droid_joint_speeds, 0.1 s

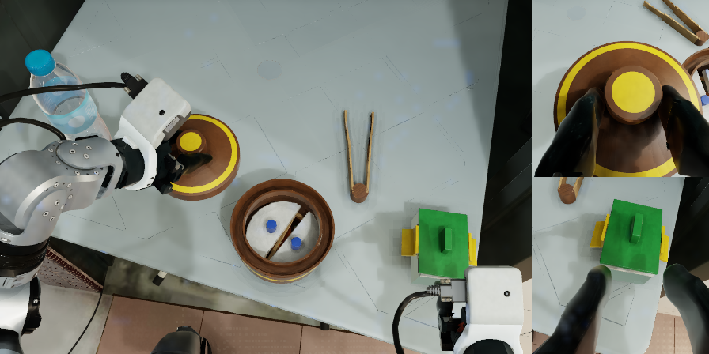R joints 29 -64 -33 -46 81 55 -25, 237 -250 115, 79 -3 -62, 7 -99 14, 34. L joints -50 38 -7 -12 -52 88 -8, 363 93 174, 59 -45 -67, -62 -78 -2, 36. Camera 88 -32 681, 43 5 -90, 11 -99 0

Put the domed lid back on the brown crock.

[0.00, 0.00, 0.00, 0.00, 0.00, 0.00, 0.00, 0.51, 0.14, 0.25, -0.26, -0.32, -0.38, -0.32, -0.09, 1.00]
